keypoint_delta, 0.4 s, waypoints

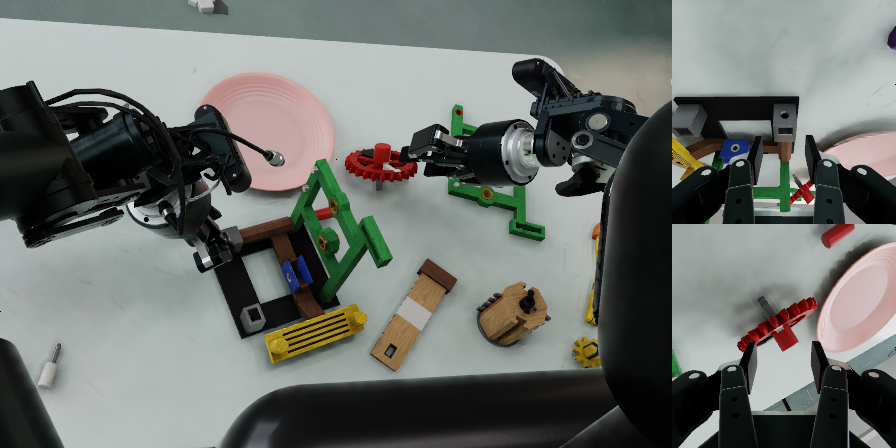R 320 752 518, -42 83 37, -89 -46 3, 45. L 72 794 402, 45 87 21, -42 -1 91, 42. Camera 857, 23 85 47, 96 -27 0

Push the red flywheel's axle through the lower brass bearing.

R481493526537500514520526485 L500500500498500504502500496
